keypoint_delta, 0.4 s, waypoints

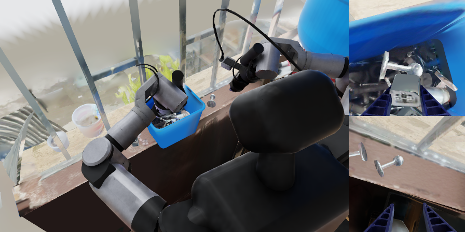R 251 731 756, -23 85 47, 59 -26 76, 39. L -21 769 636, 0 87 49, 94 -17 30, 37. Camera 884, 0 78 63, 100 0 0

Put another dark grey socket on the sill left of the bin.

R500500500497501497503499503 L484394486476517466545505488
